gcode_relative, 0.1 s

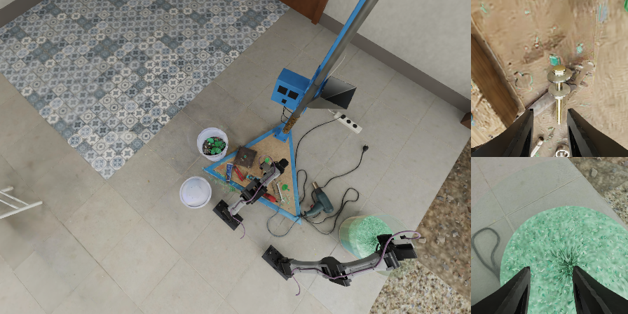R 503 -534 262, 57 -34 -74, -51 -86 0, 36. L 396 190 39, -4 5 -100, 99 -13 -5, 28. Camera 79 228 1362, 19 17 -97, 66 -75 0

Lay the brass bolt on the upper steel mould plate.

T1 G91 G1 X0.0 Y0.0 Z0.0 A0.0 B0.0 C0.0 S36.1
T2 G91 G1 X0.0 Y0.0 Z0.0 A0.1 B0.0 C0.0 S28.4
